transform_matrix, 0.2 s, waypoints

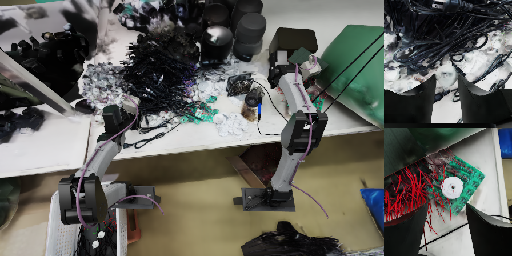R 471 -446 163, 16 -90 -42, -98 -19 2, 62. L 350 292 92, 79 -25 -55, -34 -94 -6, 35. Camera -31 16 920, 37 2 -93, 2 -100 -2
right matrix: 0.100 -0.982 0.162 0.471 -0.404 -0.188 -0.895 -0.446 0.909 0.024 -0.415 0.163; gripper: 0.062
left matrix: 0.502 -0.341 0.795 0.350 -0.237 -0.938 -0.252 0.292 0.831 -0.062 -0.552 0.092; gripper: 0.035

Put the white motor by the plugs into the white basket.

right matrix: 0.092 -0.983 0.162 0.470 -0.401 -0.185 -0.897 -0.447 0.911 0.018 -0.411 0.163
left matrix: 0.523 -0.315 0.792 0.349 -0.230 -0.947 -0.225 0.297 0.821 -0.064 -0.567 0.089; gripper: 0.000
